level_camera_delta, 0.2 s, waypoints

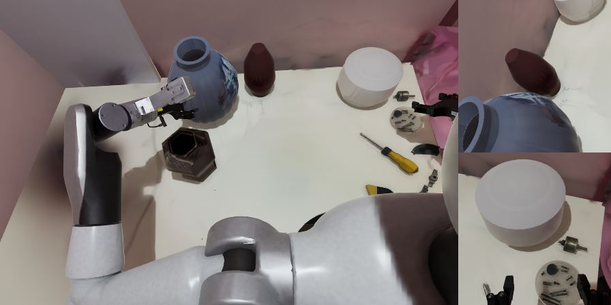R 469 663 411, -21 64 74, 96 0 27, 69. L -181 586 421, 46 62 63, 34 53 -77, 69. Camera 844, -11 91 40, 99 11 0

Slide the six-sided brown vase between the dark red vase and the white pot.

R500500500500500500500 L463509503499500501500
